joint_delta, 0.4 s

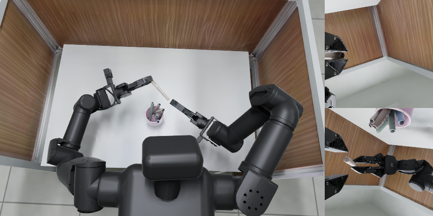R joints -105 -30 165 -136 -3 54 -69, 369 -23 235, 57 82 -4, -21 19 96, 44. L joints -19 36 -21 -79 98 52 -41, 480 89 236, 37 -90 22, -29 12 95, 15. Camera 8 14 1267, 31 1 -95, 4 -100 0

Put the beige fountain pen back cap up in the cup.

R489477530461527524499517 L530560511416407442443485
